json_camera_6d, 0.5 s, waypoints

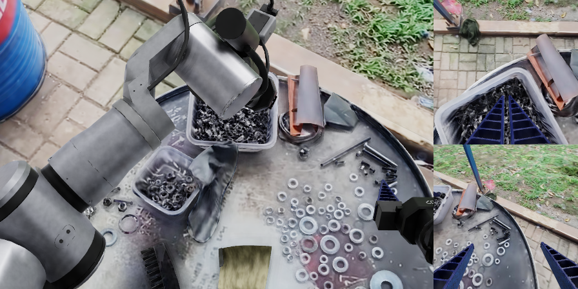R 287 57 704, 1 -47 88, 100 2 0, 103. L 55 -92 858, 27 -3 96, 87 45 -23, 9. Camera 764, 0 -46 -89
{"right": {"position": [0.287, 0.057, 0.704], "rotation": [0.015, -0.881, -0.473, 1.000, 0.017, 0.001], "gripper": 0.103}, "left": {"position": [0.055, -0.092, 0.858], "rotation": [0.423, -0.894, -0.146, 0.866, 0.446, -0.226], "gripper": 0.009}}

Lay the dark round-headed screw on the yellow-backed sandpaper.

{"right": {"position": [0.287, 0.057, 0.704], "rotation": [0.015, -0.881, -0.473, 1.000, 0.017, 0.001], "gripper": 0.103}, "left": {"position": [0.056, -0.091, 0.849], "rotation": [0.440, -0.892, -0.101, 0.862, 0.452, -0.232], "gripper": 0.031}}
